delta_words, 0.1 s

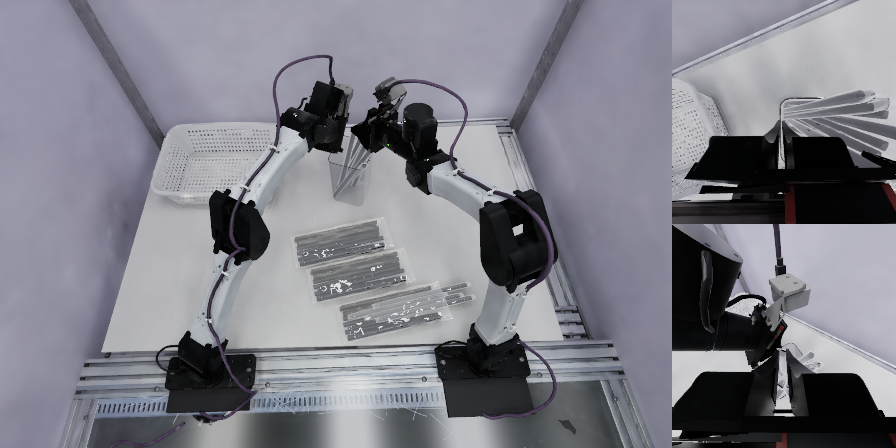R 24 674 684, -68 10 73, 73 12 67, 8. L -32 765 713, 24 72 65, 94 0 -34, 2. Camera 937, -3 85 52, 100 4 0

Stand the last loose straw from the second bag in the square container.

R right 1 down 11 away 2 tipaway 1 tipright 1 close 8 L right 0 close 2
